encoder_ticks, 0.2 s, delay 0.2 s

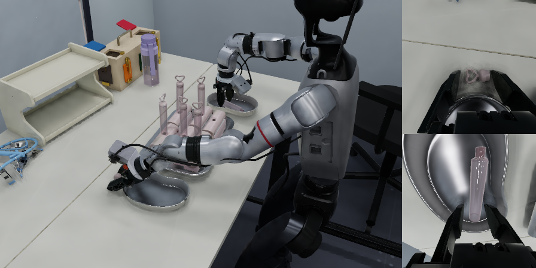R joints -77 -45 68 62 -45 -69 45, 320 -215 17, 0 -1 -100, 32 95 -1, 38. L joints -55 29 4 58 -18 33 -6, 447 266 14, 77 10 -63, 12 -99 0, 57. Camera -73 907 735, 32 -75 -58, -92 -40 0
1173,1541,2824,2751,1534,1262,2563,38,1419,2377,2090,2709,1846,2420,1984,57

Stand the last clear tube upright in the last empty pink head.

1173,1540,2829,2750,1539,1265,2561,39,1419,2375,2089,2714,1846,2417,1984,58
